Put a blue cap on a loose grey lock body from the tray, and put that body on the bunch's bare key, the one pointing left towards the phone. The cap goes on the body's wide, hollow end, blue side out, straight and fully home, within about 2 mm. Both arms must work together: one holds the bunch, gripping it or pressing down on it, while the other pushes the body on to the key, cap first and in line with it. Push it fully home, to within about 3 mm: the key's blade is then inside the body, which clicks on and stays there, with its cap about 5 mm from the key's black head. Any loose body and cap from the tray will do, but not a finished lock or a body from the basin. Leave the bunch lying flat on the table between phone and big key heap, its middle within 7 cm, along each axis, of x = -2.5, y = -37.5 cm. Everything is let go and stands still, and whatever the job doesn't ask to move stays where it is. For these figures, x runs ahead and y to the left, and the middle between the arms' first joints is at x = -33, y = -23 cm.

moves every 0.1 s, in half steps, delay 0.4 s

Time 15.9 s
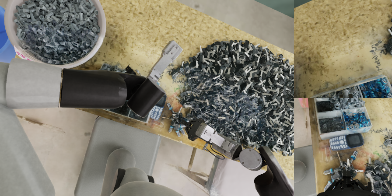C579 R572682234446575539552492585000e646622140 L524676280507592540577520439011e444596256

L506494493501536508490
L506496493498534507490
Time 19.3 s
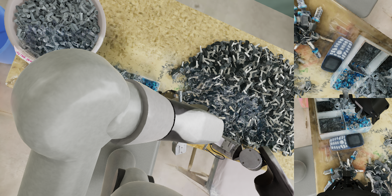C579 R572682234446575539552492585000e646622140 L543677261484593534402490481011e495564247

L497516493498506501490
L496514495498506501490
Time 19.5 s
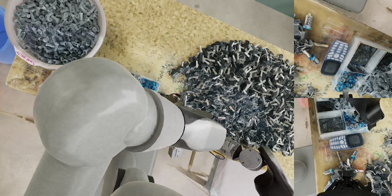C579 R572682234446575539552492585000e646622140 L544678260483591538402485491011e498565246

L496514495498508501490e489518515
L497514497500508500490e487522516
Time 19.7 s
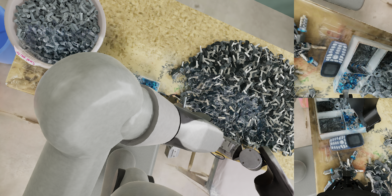C579 R572682234446575539552492585000e646622140 L544680259484591538401485496011e498567247

L497512493
L498504494
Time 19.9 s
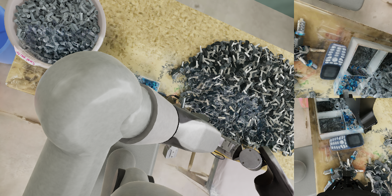C579 R572682234446575539552492585000e646622140 L544681259485591538401484498011e498568248

hold
hold
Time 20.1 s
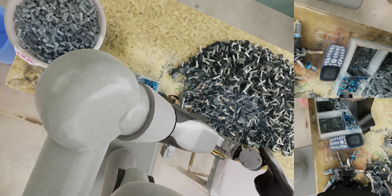C579 R572682234446575539552492585000e646622140 L544683259486591539401484501011e497570249

hold
hold
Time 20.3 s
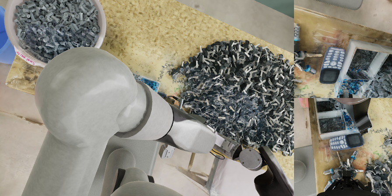C579 R572682234446575539552492585000e646622140 L543684258486591539401484502011e496571250

hold
L500508500
L498514501
L498512501
L500512500e495516508
L500514500e493520511
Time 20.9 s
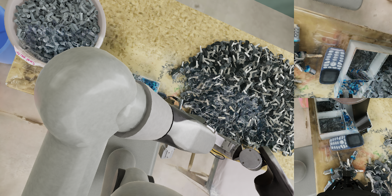C579 R572682234446575539552492585000e646622140 L543684258486591539401484502011e496571250

L497510499
L498506501
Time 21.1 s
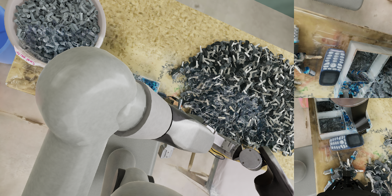C579 R572682234446575539552492585000e646622140 L543685258486591538401484502011e497572250

L498506501
L498508501
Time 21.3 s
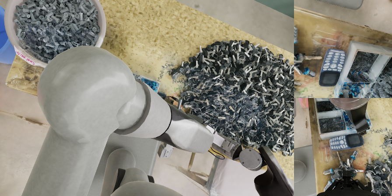C579 R572682234446575539552492585000e646622140 L543687258486591539401484502011e496574251

L498508501
L498510501
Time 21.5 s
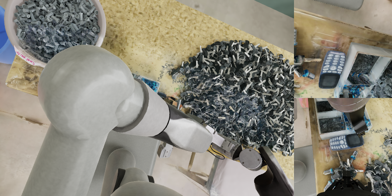C579 R572682234446575539552492585000e646622140 L543687258486591539401484502011e496575252

L498510501e496514506
L498508501e494512507
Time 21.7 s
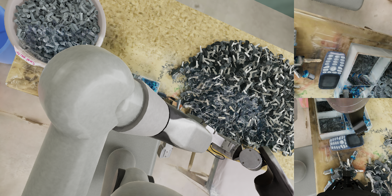C579 R572682234446575539552492585000e646622140 L543687258486591538401484502011e496575252

L500506500
L498506501
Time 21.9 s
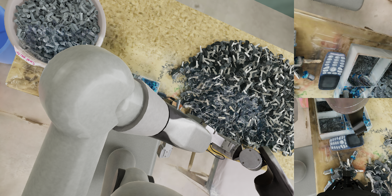C579 R572682234446575539552492585000e646622140 L543688258486591538401484502011e496576252

L498506501
L498506501
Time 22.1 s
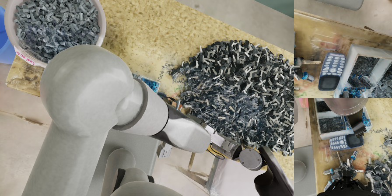C579 R572682234446575539552492585000e646622140 L543688258486591539401484502011e496577252

L498506501
L498506501
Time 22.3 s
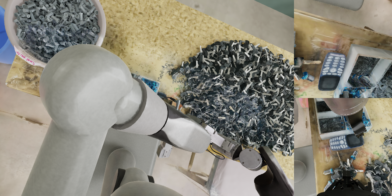C579 R572682234446575539552492585000e646622140 L543688258486591539401484502011e496577253

L498506501
R498508501 L501490504
R498514501 L504476505
R496516501 L507456508499486492490
R496516501 L510446509499474485490
R496514500 L507468502492474484490
R496514501 L505494490485476482490
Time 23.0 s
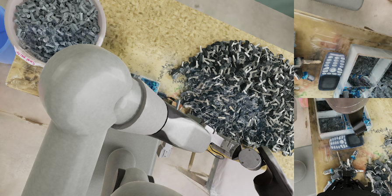C579 R572683234446575539552492585000e646622140 L543687258486591538401484502011e495576253

R496516501 L501506485481476479490e454510515
R496516500 L501508485480476480490e452512514
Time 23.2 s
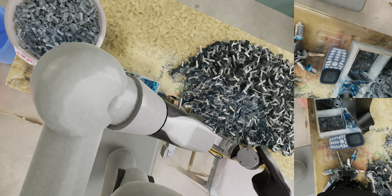C579 R571685234446575539552492585000e645624140 L544683258487592537401488495011e493575253

R496516500 L498506490482476481490
R496518501 L500508487481474479490
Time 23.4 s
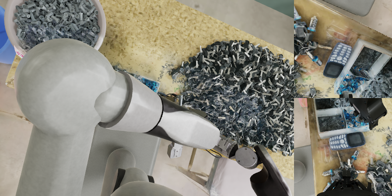C579 R571686235446575540552492585000e645625140 L545680258489594532401494487011e489574254

R496518500 L498508484480474480490
R496514500 L499508485480476480490
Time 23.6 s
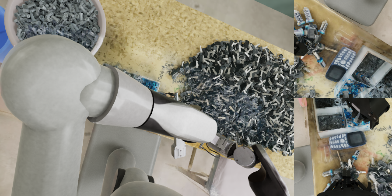C579 R570688235446575540552492585000e645626141 L545681256495597523403501476011e483576256

R498512501 L501508485480476480490
R500510500 L501508485480474480490
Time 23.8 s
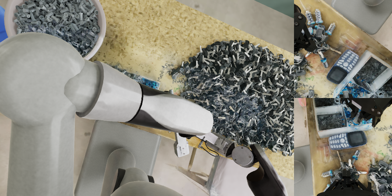C579 R570690235446575540552492585000e644627141 L545681255500598518405505469011e478578257

R500508500 L499508485480476480490
R499506498 L499508485480476480490
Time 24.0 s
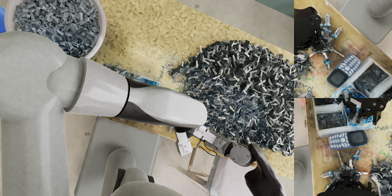C579 R570691235446575540552492585000e644628141 L545682254506599511409510460011e472581259

R499504498 L499508485480474480490
R501506497 L498508484480474480490
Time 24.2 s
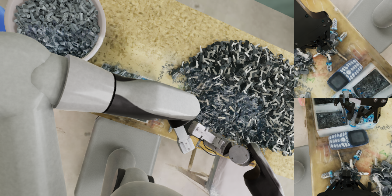C579 R570692235446575540552492585000e644629141 L545683252512599505414513451011e466585260

R501506497 L498508484480476480490
R501506497 L499508485480476480490
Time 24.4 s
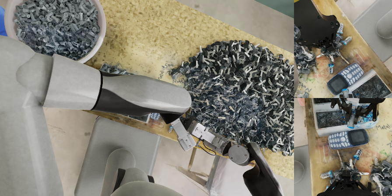C579 R570693235446574540552492585000e643629141 L546683251520598499420516443011e460589260

R501506497 L501508485480476480490
R501506497 L500508483480476480490
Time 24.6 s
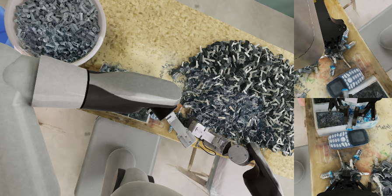C579 R570693235446574540552492585000e643629141 L546684249528596495427517434011e454594259

R501506497 L498508484480476480490
R501506497 L499508485480476480490
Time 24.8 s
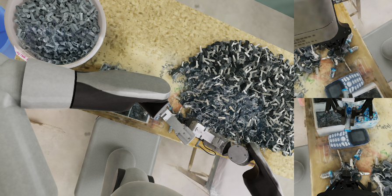C579 R570694235446574540552492585000e643629141 L546684248535593491434518427011e448598258

R502506495 L499508485480476480490e451546467
R502508495 L498508484480474480490e452544465
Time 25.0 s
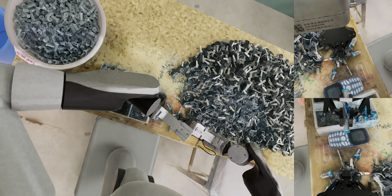C579 R570694235446574540552492585000e643629141 L547685246545588487444517419011e441603255

R502510495 L497514482478474481490
R504510494 L497518482478476482490
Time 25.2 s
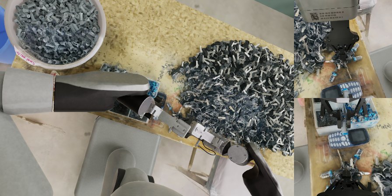C579 R570694235446574540552492585000e643629141 L547685245551585486451515414011e438607253

R504510494 L495522487486484490490
R504510494 L496524489491492499490
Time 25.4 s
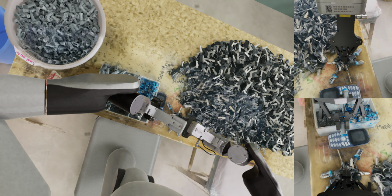C579 R570694235446574540552491585000e643629141 L547686244561578485463512408011e432612249

R504512494 L497520493494496502490
R504512494 L498518494496496501490
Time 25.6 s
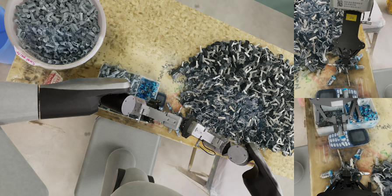C579 R570694235446574540551491585000e643629141 L547687242566574485469508405011e429614247

R506512493 L500516494
R506512493 L500516494496498500490
